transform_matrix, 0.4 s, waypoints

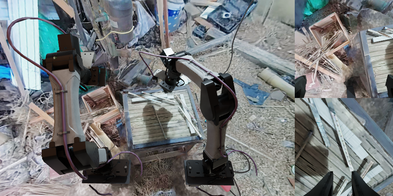R 370 -51 119, 8 11 -99, 82 -57 0, 20. L 279 271 315, 46 -1 -89, -1 -100 0, 90. Camera -152 38 869, 53 1 -85, 1 -100 -1
right matrix: 0.562 0.823 0.079 0.370 0.816 -0.568 0.110 -0.051 0.135 0.002 -0.991 0.119; gripper: 0.020
left matrix: 0.887 -0.008 0.462 0.279 -0.006 -1.000 -0.006 0.271 0.462 0.002 -0.887 0.315; gripper: 0.090

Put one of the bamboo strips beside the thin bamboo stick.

right matrix: 0.307 0.952 -0.003 0.387 0.952 -0.307 0.013 -0.003 0.012 -0.007 -1.000 0.077; gripper: 0.019
